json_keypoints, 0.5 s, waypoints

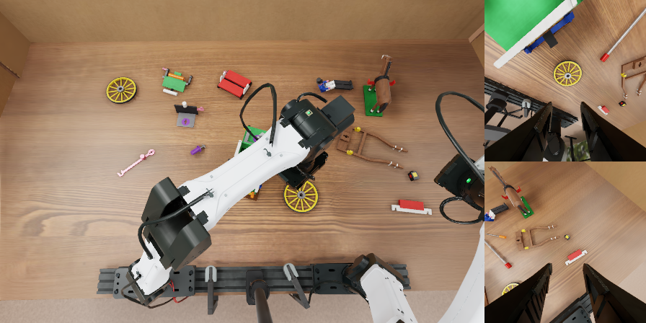R 207 -418 237, 41 -33 -85, -63 -78 0, 47. L 235 -108 166, -7 -16 -99, 66 -75 7, 42. Camera 59 26 791, 32 0 -95, -2 -100 0
{"right": {"points": [158.4, -378.4, 338.6, 228.4, -392.3, 236.6, 186.5, -444.0, 236.6]}, "left": {"points": [243.4, -89.0, 283.9, 255.2, -130.8, 167.8, 214.1, -84.5, 163.6]}}

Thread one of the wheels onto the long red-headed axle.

{"right": {"points": [160.4, -379.2, 338.6, 230.2, -394.1, 236.4, 187.0, -446.0, 236.8]}, "left": {"points": [222.9, -140.1, 216.8, 242.5, -165.7, 97.1, 204.2, -116.6, 96.5]}}
